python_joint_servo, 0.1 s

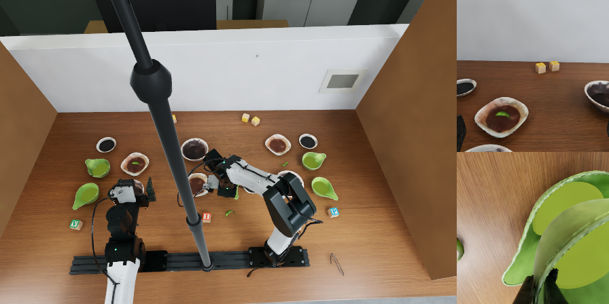R joints 39 93 59 -49 10 -42, 253 -81 90, 21 -5 -98, 96 -17 21, 6. L joints 2 0 1 -5 1 -1, 242 255 191, 100 3 -8, 3 -100 2, 101. Camera -175 -49 995, 55 -4 -83, -4 -100 2
right.servo_j([0.680, 1.623, 1.032, -0.851, 0.168, -0.737])
right.gripper.move(0.006)
left.servo_j([0.041, 0.000, 0.022, -0.092, 0.024, -0.025])
left.gripper.move(0.101)

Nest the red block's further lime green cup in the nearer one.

right.servo_j([0.694, 1.615, 1.038, -0.852, 0.174, -0.732])
right.gripper.move(0.000)
